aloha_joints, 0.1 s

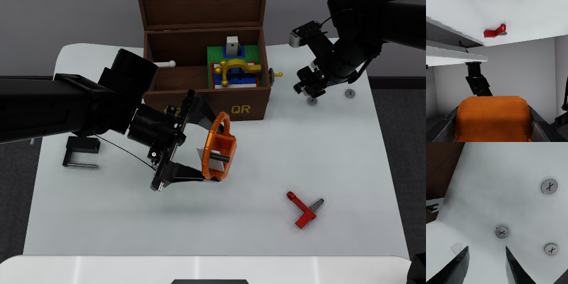R joints 8 118 80 -40 -8 -21, 411 -225 64, 15 17 -97, 49 -87 -8, 39. L joints -29 106 56 -12 65 -115, 230 -19 158, -32 -88 -36, 93 -36 5, 72. Camera 5 2 691, 43 -2 -90, -5 -100 0
[-0.511, 1.847, 0.975, -0.204, 1.135, -2.005, 0.82, 0.142, 2.065, 1.393, -0.698, -0.146, -0.361, 0.45]

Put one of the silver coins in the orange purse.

[-0.511, 1.847, 0.975, -0.204, 1.135, -2.005, 0.70, 0.136, 2.086, 1.399, -0.694, -0.068, -0.344, 0.46]
